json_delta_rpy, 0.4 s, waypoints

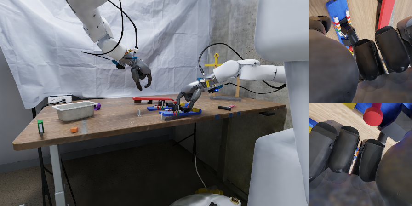R 354 56 34, 0 12 -99, -99 -15 -2, 41, tips -72 -141 220, -72 -193 221, -31 -144 124, -10 -148 122, 4 -150 111. L 489 227 136, 33 -8 -94, 53 -81 25, 28, tips -51 142 226, -49 179 226, -23 143 133, -3 147 129, 11 154 117. Camera -321 512 228, 90 -39 -20, -40 -92 0

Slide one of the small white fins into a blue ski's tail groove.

{"right": {"grip": 0.00, "thumb": {"thumb_x": 0.0, "thumb_y": 0.2, "thumb_z": 0.0}, "index": {"index_x": 0.2, "index_y": 0.4, "index_z": 0.0}}, "left": {"position": {"x": -68.2, "y": 60.6, "z": -49.0}, "rotation": {"roll": 13.0, "pitch": 6.6, "yaw": -13.4}, "grip": 0.32, "thumb": {"thumb_x": 0.2, "thumb_y": 0.3, "thumb_z": -0.1}, "index": {"index_x": 0.2, "index_y": -0.5, "index_z": -0.2}}}
